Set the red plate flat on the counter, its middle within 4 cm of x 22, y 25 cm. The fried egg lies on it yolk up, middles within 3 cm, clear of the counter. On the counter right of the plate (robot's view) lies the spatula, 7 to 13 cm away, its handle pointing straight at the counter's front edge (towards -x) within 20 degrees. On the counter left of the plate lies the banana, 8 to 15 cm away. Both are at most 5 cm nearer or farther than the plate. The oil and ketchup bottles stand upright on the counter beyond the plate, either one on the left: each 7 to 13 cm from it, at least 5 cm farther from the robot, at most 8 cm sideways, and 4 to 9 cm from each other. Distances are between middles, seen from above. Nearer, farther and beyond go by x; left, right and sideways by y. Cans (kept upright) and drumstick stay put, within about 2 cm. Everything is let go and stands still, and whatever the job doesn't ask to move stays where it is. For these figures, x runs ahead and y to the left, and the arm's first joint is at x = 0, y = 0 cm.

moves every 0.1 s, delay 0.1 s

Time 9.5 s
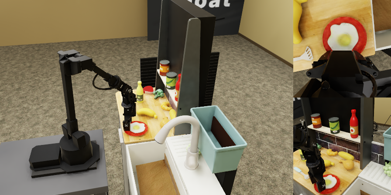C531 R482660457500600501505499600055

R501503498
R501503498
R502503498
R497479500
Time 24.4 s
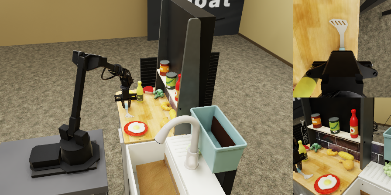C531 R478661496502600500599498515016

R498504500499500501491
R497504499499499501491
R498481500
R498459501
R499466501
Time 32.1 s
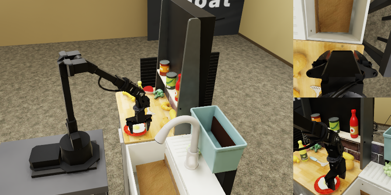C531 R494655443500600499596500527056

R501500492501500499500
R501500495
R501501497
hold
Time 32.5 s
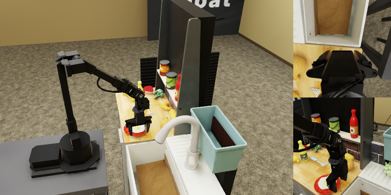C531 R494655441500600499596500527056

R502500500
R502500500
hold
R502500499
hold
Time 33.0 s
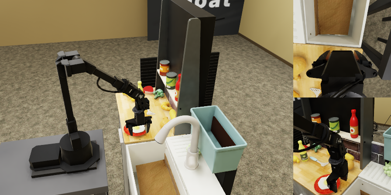C531 R494655441501600500596499527056

hold
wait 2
R499512501499499501500
R499523500498498501500
R497522500
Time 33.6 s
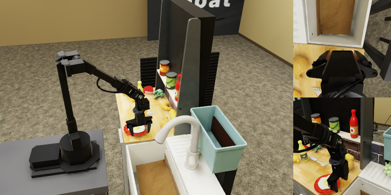C531 R495657441504600501596496527056

R495520500498499503500
R498511503
R498506504
R498503511500500500500
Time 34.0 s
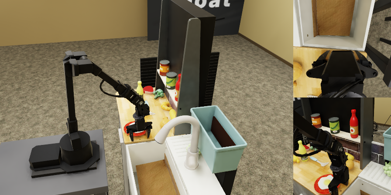C531 R494662441502600500596498527056

R497503518
R492502528
R488502535498498502500
R486502539498496502500
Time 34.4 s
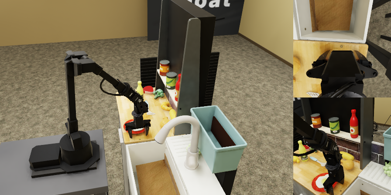C531 R492662450502600501597497524056

R486503538498496501500
R490502523498497501500
R489503523498497502500
R488502530
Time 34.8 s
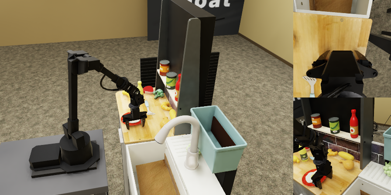C531 R489662460502600501597498526056

R490502524499497501500
R490503523499497501500
R489503528
R487503530498498501500
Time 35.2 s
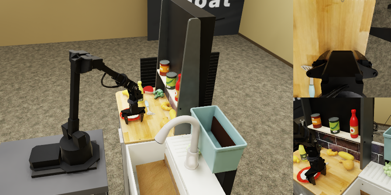C531 R487662471502600501597498526056

R488503525497498501500
R492503515497499501500
R494503508
R496483497
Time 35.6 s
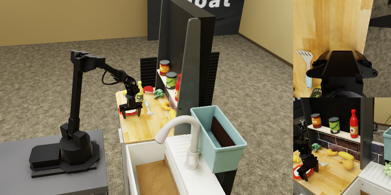C531 R485662478501600501597498526056

R498463489499498501500
R500471494
R501486500
hold
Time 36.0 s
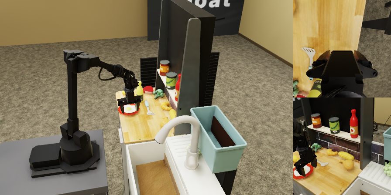C531 R484653476501600501596499528056

hold
R499501498
hold
hold
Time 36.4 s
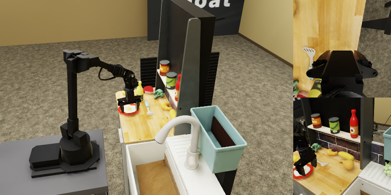C531 R483653476501600500596499528056

hold
hold
R509501513500502500478
R518502525500504500478
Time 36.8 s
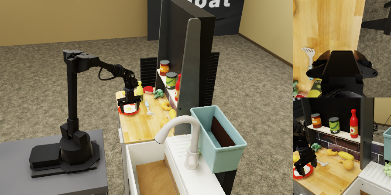C531 R485652478501600501596499528047

R518504526499504500487
R517506525498504501500
R518505526499504500500
R517506525499503500500
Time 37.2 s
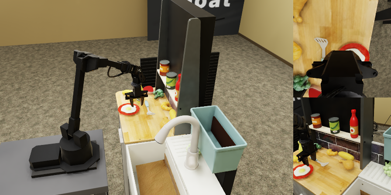C531 R493652489501600501598499522035

R509506515
R507505512499501500500
R507504512498502500500
R507504513
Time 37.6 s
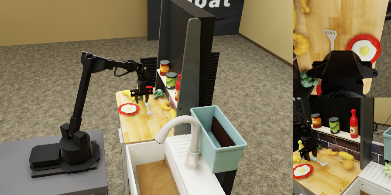C531 R497653494501600501598499519035

R505504510
R504504508499501500500
R504504507
R503504506499501500500
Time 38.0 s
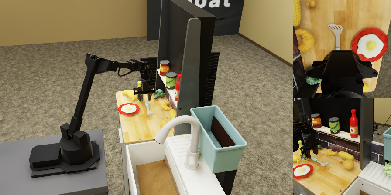C531 R500653498501600501598499518035

R503504506
R503504506498501500500
R501504505
R500504503
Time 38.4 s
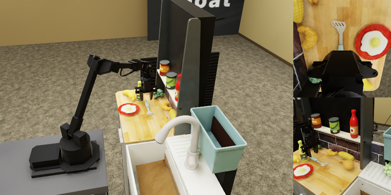C531 R502654500501600500599499517035

R499503501
R499502500
R499502500
R498503501
R498503501
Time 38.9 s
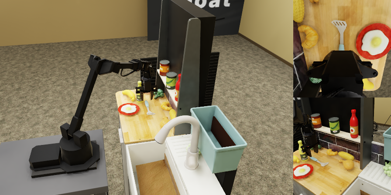C531 R502654500501600500599499517035

R499502500
hold
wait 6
R498513500501501500500
R497525500501501501500
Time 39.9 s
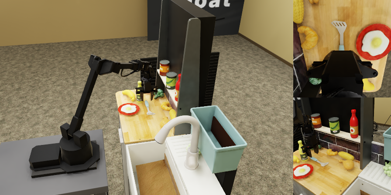C531 R502655500501600499599499516035

R498524500
R498519500
R499509501501501500472
R499504501501501500472
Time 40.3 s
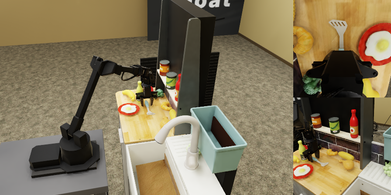C531 R502662500501600499599499515023

R500502501501500500484
R499502500501500500491
R499501501501500500491
R499501501501500500491
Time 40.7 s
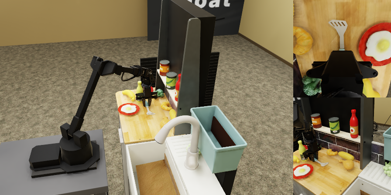C531 R502662500501600499599499515016

R500479501
R500456502
R500467501
R502478504503500498490
R500493500
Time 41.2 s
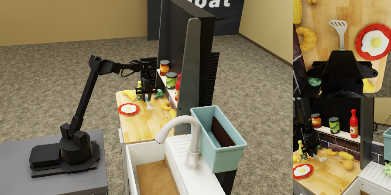C531 R502654500500600498599500515016

R500497499
R499496500
R499496500
R500496500
R500497500
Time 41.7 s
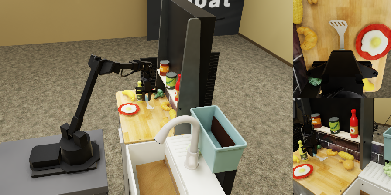C531 R501654500500600498599501515016

R500498500
hold
hold
hold
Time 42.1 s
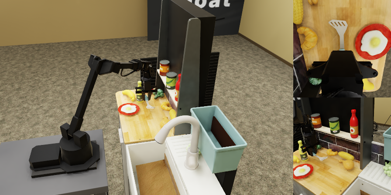C531 R501654500500600498599500515016

R496500494500491500490
R494500487500483500490
R493499484501480500490
R494500484501481500490
R495499484501482500490
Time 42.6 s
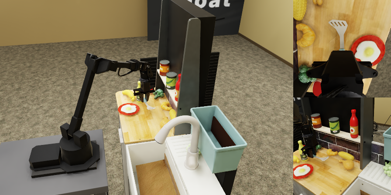C531 R498653495500600497593501538016

R496500485502482499490
R495501484502482499490
R495500483501482500490
R496500483501482500490
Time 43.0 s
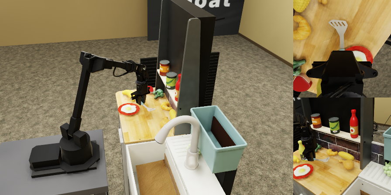C531 R494653489501600498575501566016

R497500483501482500490
R497501482501482500490
R497500482501483500490
R497500482501483500490
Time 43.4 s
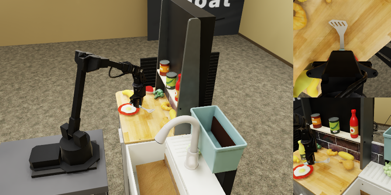C531 R491653482500600498552501585016

R497501483501483500490
R497500483501483500490
R497501483501482500490
R497501482502483500490
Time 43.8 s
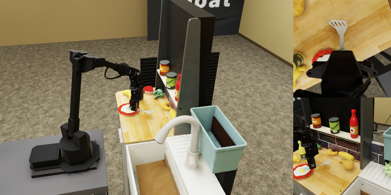C531 R488653476500600499526501597016

R496500482502483499490
R497500484501483499490
R497502485501482500490
R499516487500488500490
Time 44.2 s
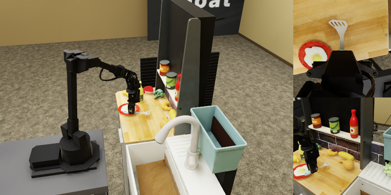C531 R485653470500600500498500600016

R499528488500494500490
R500529491499497501490
R501525494
R502515496499501501516
